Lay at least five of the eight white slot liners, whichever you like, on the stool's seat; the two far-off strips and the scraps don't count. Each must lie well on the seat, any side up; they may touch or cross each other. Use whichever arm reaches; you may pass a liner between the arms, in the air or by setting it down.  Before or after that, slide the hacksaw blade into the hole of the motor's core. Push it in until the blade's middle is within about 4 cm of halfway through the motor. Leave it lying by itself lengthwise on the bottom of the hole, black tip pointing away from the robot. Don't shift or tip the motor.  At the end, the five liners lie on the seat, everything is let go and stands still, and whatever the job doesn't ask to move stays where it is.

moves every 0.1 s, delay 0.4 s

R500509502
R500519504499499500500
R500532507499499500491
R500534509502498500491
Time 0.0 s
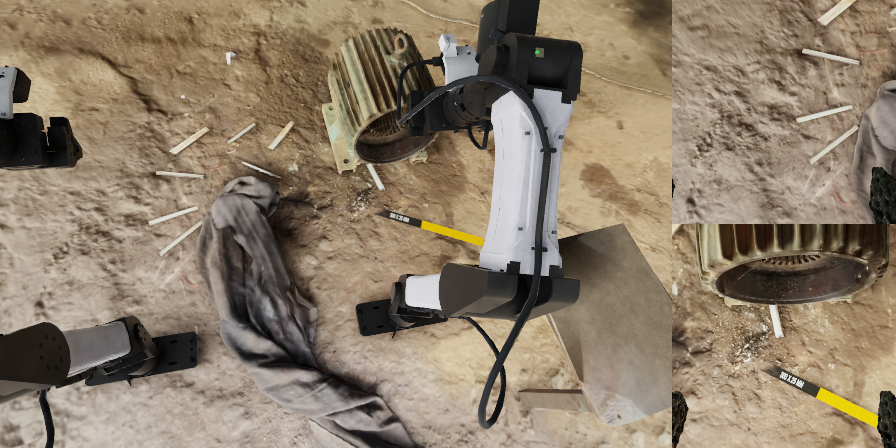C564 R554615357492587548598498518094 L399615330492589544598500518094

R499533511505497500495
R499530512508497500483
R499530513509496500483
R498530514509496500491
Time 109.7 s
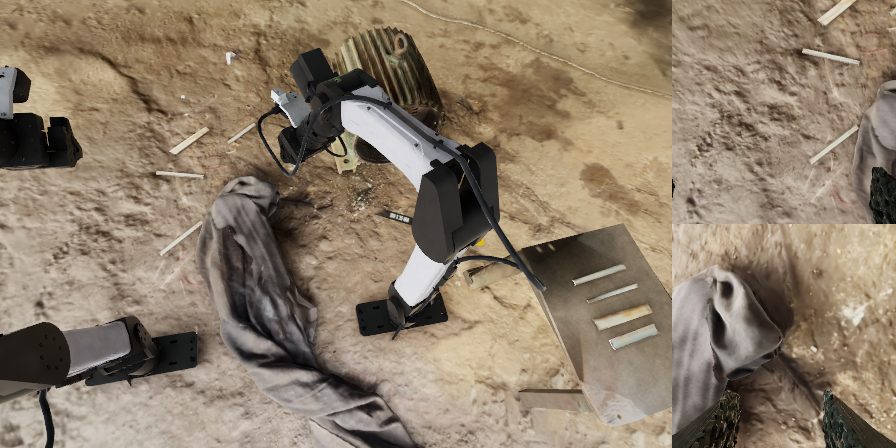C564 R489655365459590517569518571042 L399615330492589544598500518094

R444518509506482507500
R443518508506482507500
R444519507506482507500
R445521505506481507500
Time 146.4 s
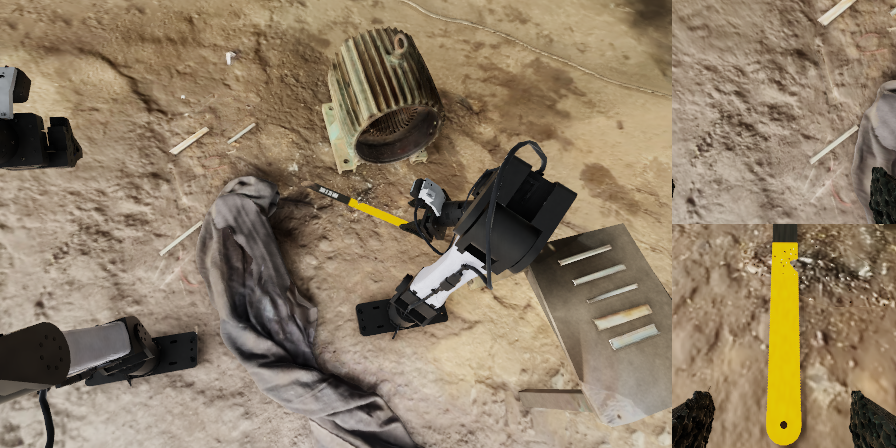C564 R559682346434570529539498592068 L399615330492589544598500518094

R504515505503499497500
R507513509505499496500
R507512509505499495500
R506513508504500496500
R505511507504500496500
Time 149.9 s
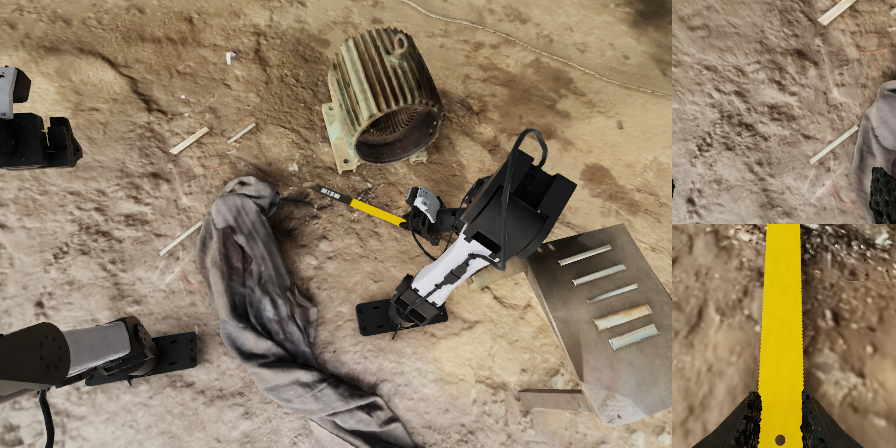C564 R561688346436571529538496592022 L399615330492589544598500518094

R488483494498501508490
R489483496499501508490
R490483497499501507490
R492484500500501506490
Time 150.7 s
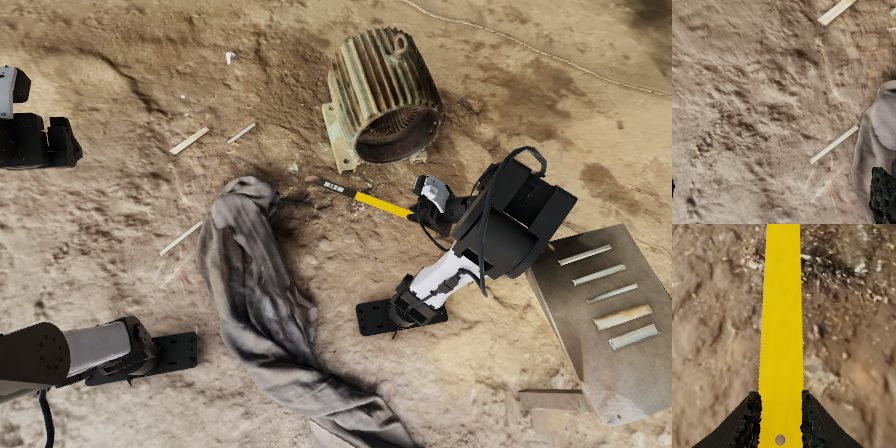C564 R561679346437572527538498593022 L399615330492589544598500518094

hold
hold
hold
hold
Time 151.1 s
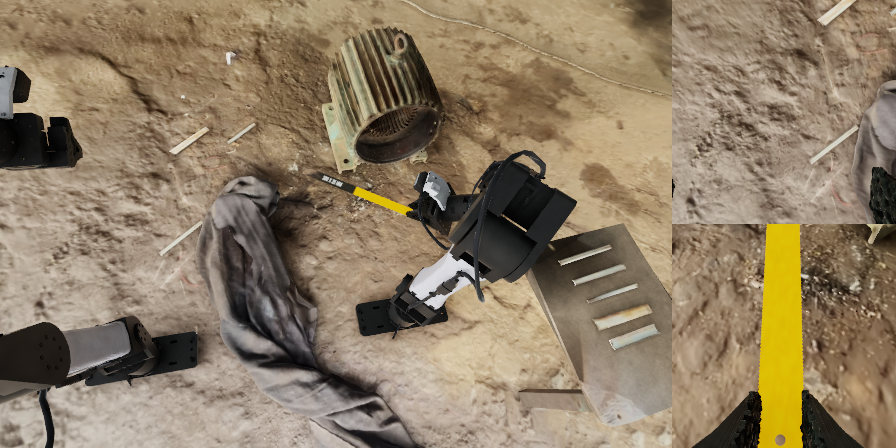C564 R559676346434570529539498592022 L399615330492589544598500518094

hold
R503491495500500497490
R506481490499500494490
R512465483499502489490
R518456478498503485490
R524453470495506482490
R526455463492509480490
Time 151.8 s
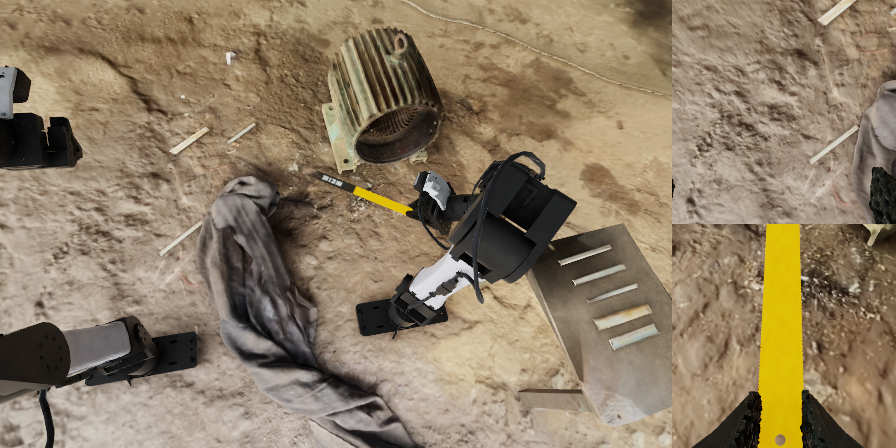C564 R559674346435570529539498592022 L399615330492589544598500518094

R527460458490511480490
R527464456489513480490
R528469460488516481490
R530472464489518482490
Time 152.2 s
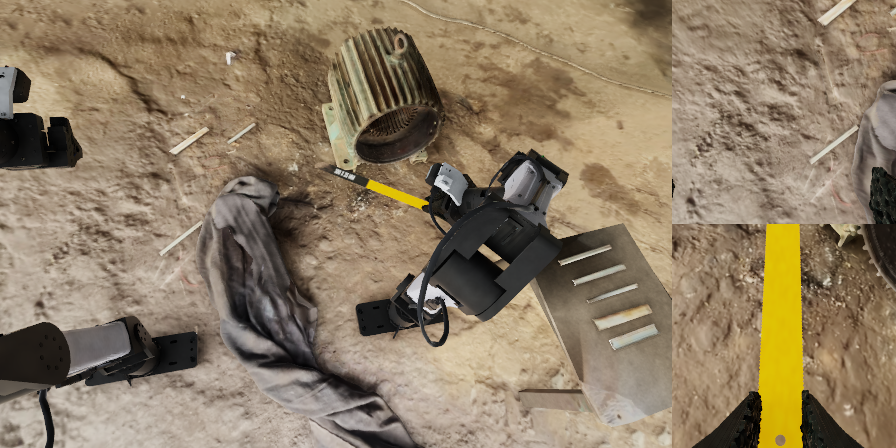C564 R566659341449578536544487589022 L399615330492589544598500518094

R532472485495520485490
R534470504501521487490
R526480510504519490490
R521490508506517491490
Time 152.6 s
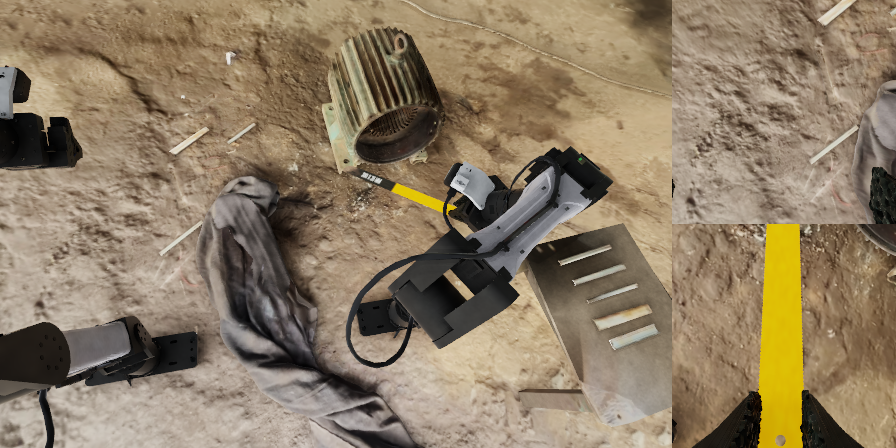C564 R574645331472588539553480582022 L399615330492589544598500518094

R518493514509515492490
R518491522513513492490
R517494526513511494490
R515496528512508496490
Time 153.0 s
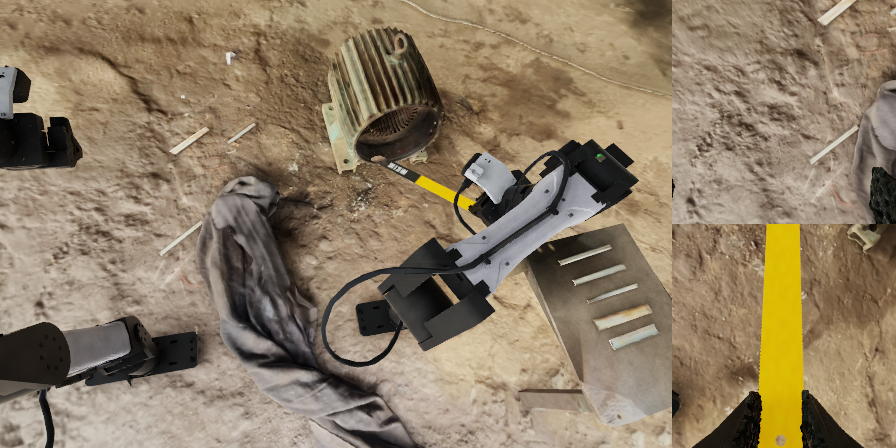C564 R580637329487589544565474571022 L399615330492589544598500518094

R513498526511507497490
R512499526511506497490
R511500525510506497490
R511500525510505496490
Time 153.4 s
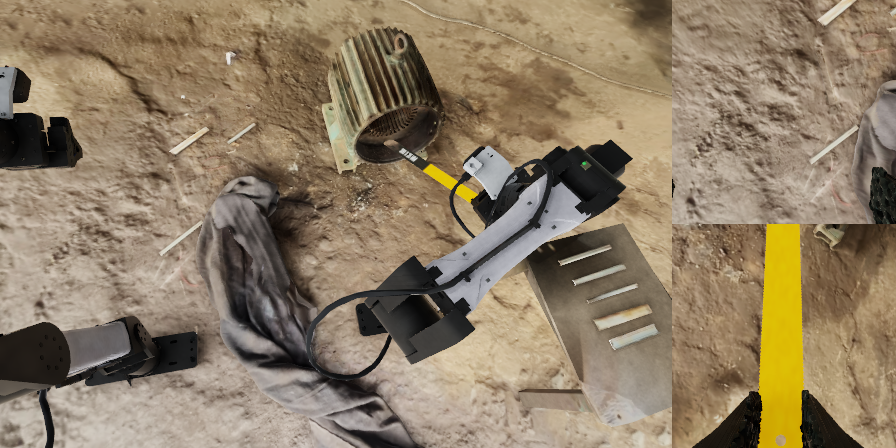C564 R581634332496585552571466562022 L399615330492589544598500518094

R511501526510505497490
R511503526510505497490
R511503526509505497490
R510502526509505497490
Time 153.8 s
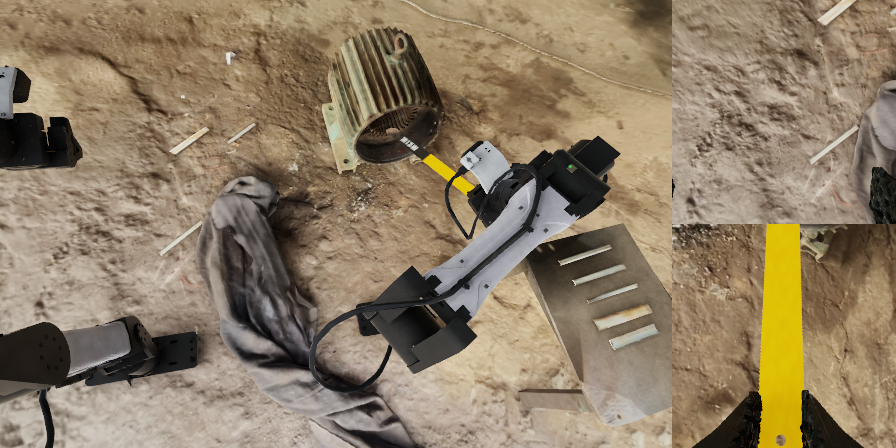C564 R580635336496582557573464558022 L399615330492589544598500518094

R510502526510505497490
R510503526510505497490
R510503527510506498490
R510501528510506498490
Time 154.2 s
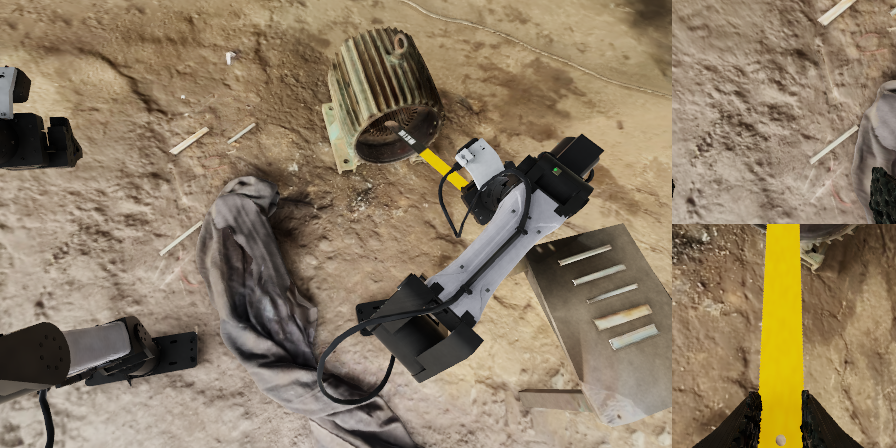C564 R579638340495580560575464555022 L399615330492589544598500518094

R509501529510506498490
R509501529510506498490
R509502529510506498490
R509502530511507499490
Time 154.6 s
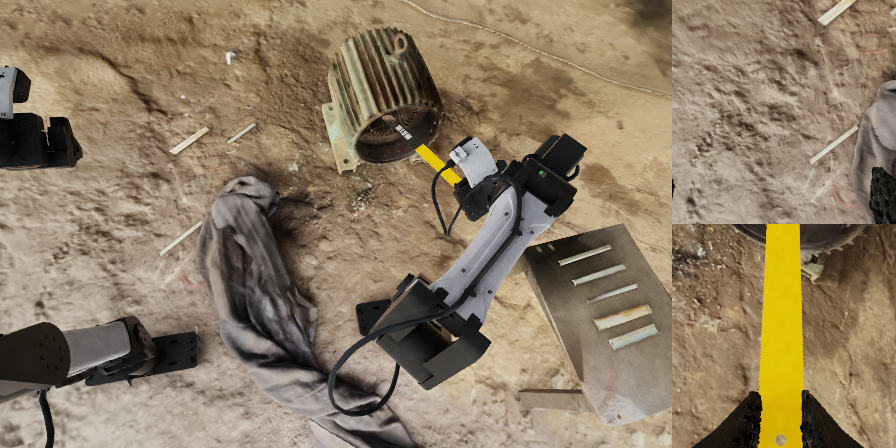C564 R577641344494578562578465552022 L399615330492589544598500518094

R508503531511508499490
R507503533511508499490
R507503534511508499490
R508503534511509500490
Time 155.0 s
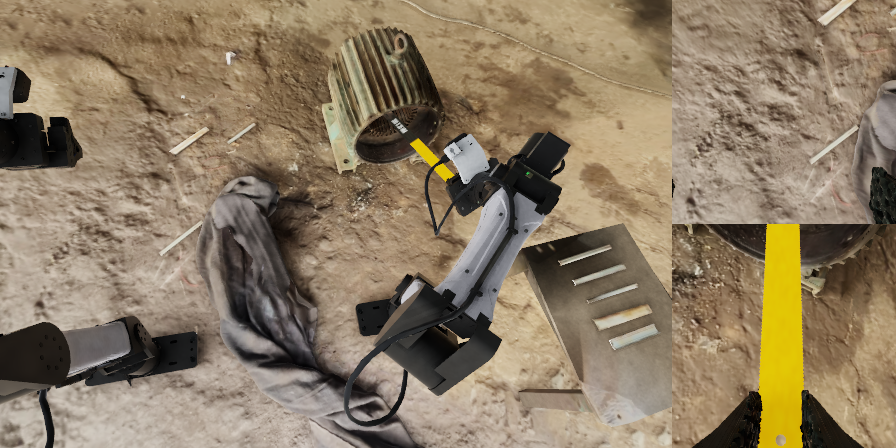C564 R575645348492576565580467550022 L399615330492589544598500518094

R508504535511510500490
R507506535510510501490
R506506536510510501490
R506506536510510502490
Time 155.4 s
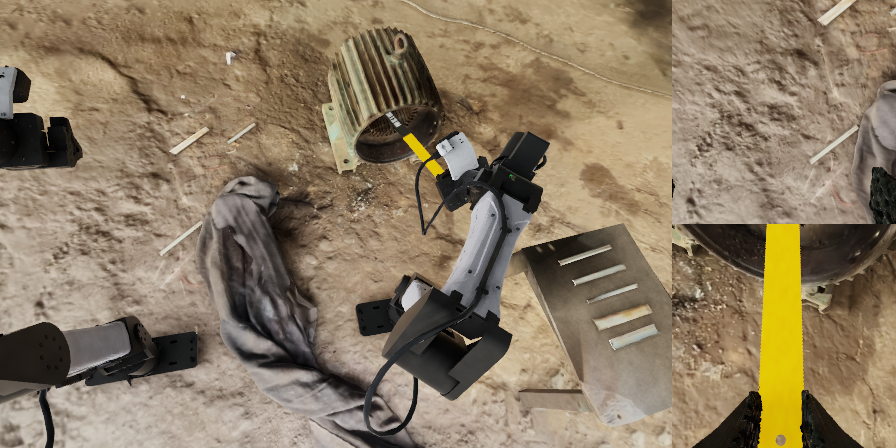C564 R571649353489573567583470547022 L399615330492589544598500518094

R505505536511510502490
R505504536511511502490
R504503536511511502490
R504502536511511502490
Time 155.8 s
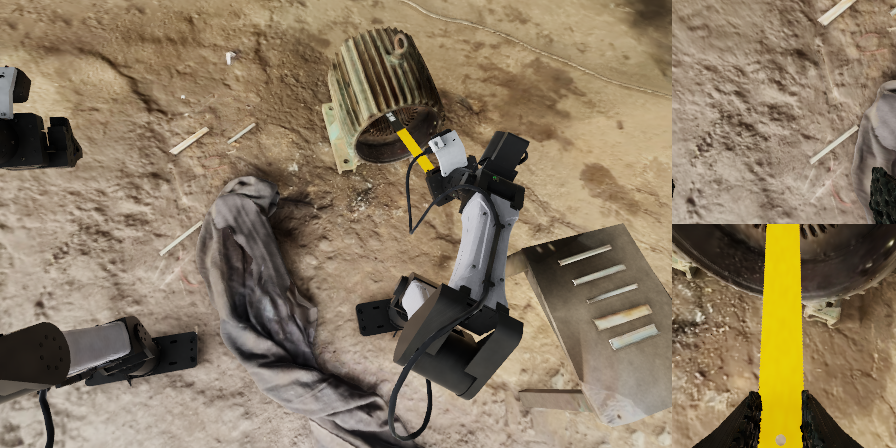C564 R568653359487571569587474543022 L399615330492589544598500518094

R503503534511511502490
R501504533510510502490
R500504532510510503490
R500504532510510503490
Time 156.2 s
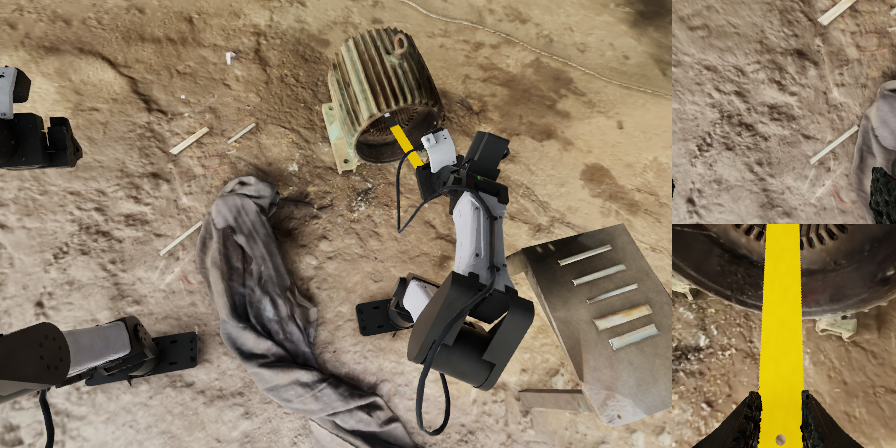C564 R565658363485569571590480539022 L399615330492589544598500518094

R499504532510510503490
R498503532510510503490
R498503532510510503490
R498502531510510503490
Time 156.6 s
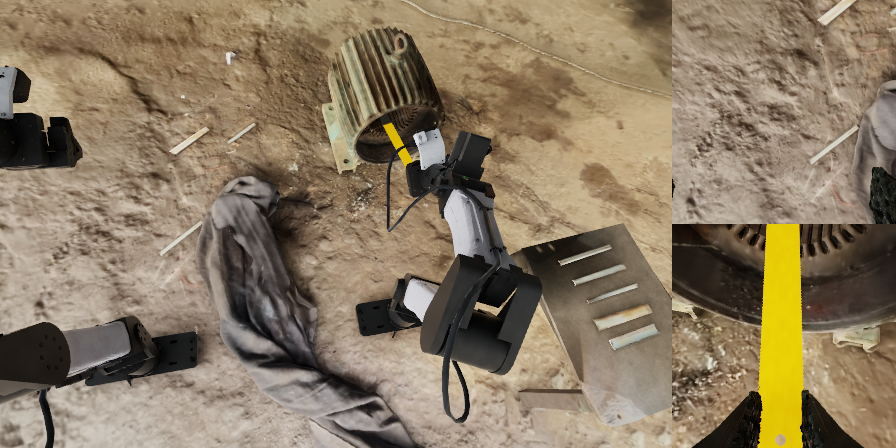C564 R560663368482568571593487535022 L399615330492589544598500518094

R503498528510509501490
R503498526510508501490
R502499524509508500490
R501500523508507500490
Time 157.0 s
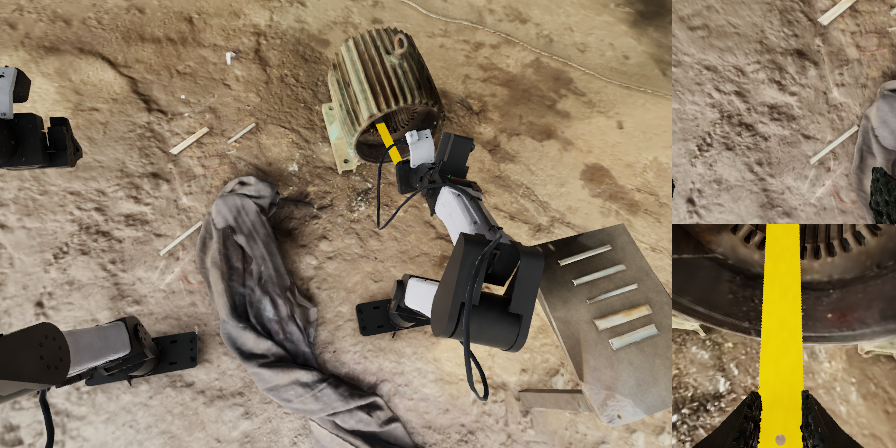C564 R556669372480567571595494532022 L399615330492589544598500518094

R502499522508507500490
R504498519508506499490
R503499518507506499490
R502500517507506499490
